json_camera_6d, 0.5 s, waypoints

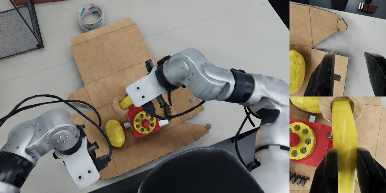R -14 -6 584, -56 31 76, -51 -86 -3, 15. L -140 163 566, 12 60 79, -86 46 -23, 31. Camera 674, 0 -36 -93
{"right": {"position": [-0.014, -0.006, 0.584], "rotation": [-0.650, 0.403, -0.645, -0.509, -0.860, -0.025], "gripper": 0.015}, "left": {"position": [-0.140, 0.163, 0.566], "rotation": [0.502, 0.649, -0.572, -0.857, 0.463, -0.226], "gripper": 0.031}}

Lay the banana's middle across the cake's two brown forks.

{"right": {"position": [-0.030, -0.013, 0.601], "rotation": [-0.936, 0.148, -0.320, -0.254, -0.912, 0.323], "gripper": 0.000}, "left": {"position": [-0.160, 0.220, 0.599], "rotation": [0.390, 0.803, -0.450, -0.915, 0.392, -0.095], "gripper": 0.032}}
